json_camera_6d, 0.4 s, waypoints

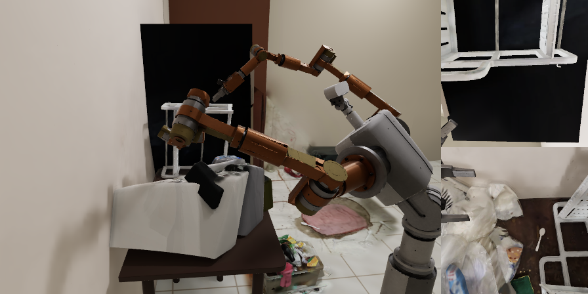R -24 -227 1505, -75 65 16, -2 -27 96, 84. L -147 -70 1454, -2 -20 98, -100 -3 -3, 84. Base. Camera 779, 0 -94 -34
{"right": {"position": [-0.024, -0.227, 1.505], "rotation": [-0.666, -0.714, -0.216, -0.022, -0.270, 0.963], "gripper": 0.084}, "left": {"position": [-0.147, -0.070, 1.454], "rotation": [-0.039, 0.979, 0.201, -0.999, -0.035, -0.027], "gripper": 0.084}, "base": [0.000, 0.000, 0.000]}

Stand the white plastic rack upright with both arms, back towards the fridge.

{"right": {"position": [-0.023, -0.227, 1.504], "rotation": [-0.664, -0.717, -0.213, -0.020, -0.268, 0.963], "gripper": 0.084}, "left": {"position": [-0.146, -0.069, 1.454], "rotation": [-0.036, 0.979, 0.199, -0.999, -0.031, -0.023], "gripper": 0.084}, "base": [0.018, -0.007, -0.002]}
